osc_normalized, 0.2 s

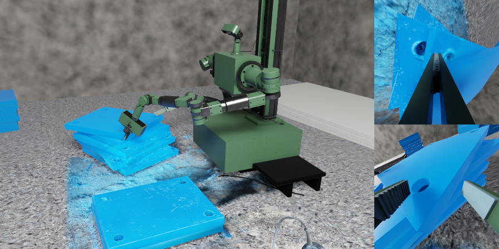R 397 -394 245, 93 1 -37, -11 -94 -31, 86. L 670 -58 235, 31 -41 -86, 63 -59 50, 0. Camera 938 1742 965, -32 -88 -34, -94 34 0

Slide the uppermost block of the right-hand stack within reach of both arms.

[0.000, 0.000, 0.000, 0.000, 0.000, 0.000, -1.00, -0.015, -0.013, -0.041, 0.000, 0.000, 0.000, 1.00]
